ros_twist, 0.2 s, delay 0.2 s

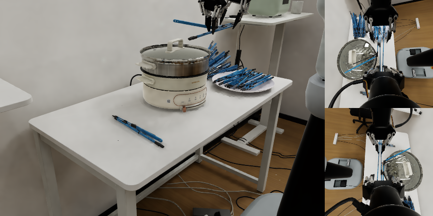R 419 -34 338, 16 31 -94, 99 -1 17, 55. L 418 75 326, 16 -31 -94, -99 0 -17, 15. Camera -132 948 483, 61 -69 -40, -75 -66 0

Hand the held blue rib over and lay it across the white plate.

right_twist: {linear: {x: -0.004, y: 0.030, z: 0.002}, angular: {x: 0.02, y: 0.01, z: 0.00}}
right_gripper: {position: 0.056}
left_twist: {linear: {x: 0.001, y: -0.015, z: 0.023}, angular: {x: 0.00, y: 0.00, z: 0.00}}
left_gripper: {position: 0.000}
